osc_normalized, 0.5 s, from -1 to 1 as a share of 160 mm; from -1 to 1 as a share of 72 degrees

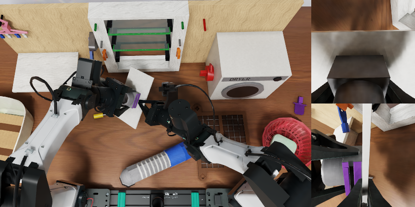R 287 46 138, 57 73 -37, 26 -60 -76, 5. L 304 89 139, 26 -61 -75, 78 -33 54, 50. Camera 13 8 914, 33 0 -94, 0 -100 0

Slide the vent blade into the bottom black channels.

[0.000, 0.000, -0.003, -0.001, 0.001, 0.000, 1.00, -0.001, -0.002, -0.002, 0.000, -0.001, -0.002, -0.99]
